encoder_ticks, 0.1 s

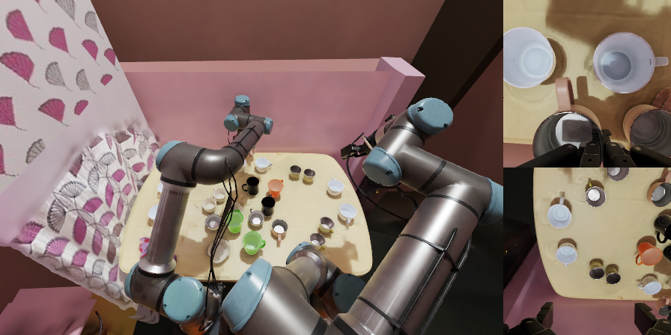R joints 44 -126 110 -95 -70 -42, 376 -318 416, 48 1 -88, 0 100 1, 88. L joints 69 -42 55 -104 -90 -22, 793 84 88, 0 0 -100, -1 100 0, 5. Camera -129 47 932, 67 0 -74, -1 -100 -1
2547,616,3300,970,1257,1568,88,2833,1574,2675,868,1021,1800,5

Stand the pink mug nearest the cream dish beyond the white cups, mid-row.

2547,616,3300,970,1257,1568,88,2830,1589,2660,870,1021,1809,0
